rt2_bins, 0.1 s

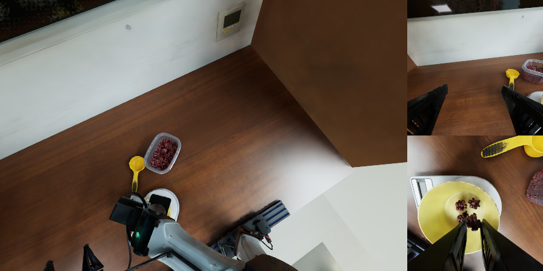R 240 -23 83, 13 14 -98, 71 -70 0, 20. L 242 228 175, 99 -8 -11, -9 -99 -9, 96. Camera 229 -204 718, 26 -14 -95, -48 -88 0

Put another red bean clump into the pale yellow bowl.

0 128 128 127 128 128 128 207 128 128 128 128 128 128 0
